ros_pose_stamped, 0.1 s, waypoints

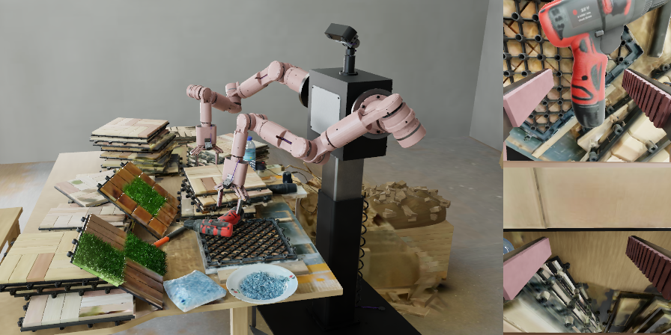R 371 -457 110, 1 -1 -100, 100 -6 1, 81. L 422 12 111, 18 0 -98, 61 -78 11, 76. Camera 944 1675 908, -32 -88 -34, -94 35 0
right_pose: {position: {x: 0.3708, y: -0.4574, z: 0.1102}, orientation: {x: 0.729, y: 0.684, z: 0.000, w: 0.006}}
right_gripper: {position: 0.0811}
left_pose: {position: {x: 0.4218, y: 0.0123, z: 0.1110}, orientation: {x: 0.940, y: 0.329, z: 0.084, w: 0.031}}
left_gripper: {position: 0.0762}

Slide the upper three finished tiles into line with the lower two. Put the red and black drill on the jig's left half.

right_pose: {position: {x: 0.3683, y: -0.4527, z: 0.0672}, orientation: {x: 0.731, y: 0.683, z: -0.003, w: 0.005}}
left_pose: {position: {x: 0.4337, y: 0.0142, z: 0.0758}, orientation: {x: 0.944, y: 0.323, z: 0.057, w: 0.045}}
left_gripper: {position: 0.0760}
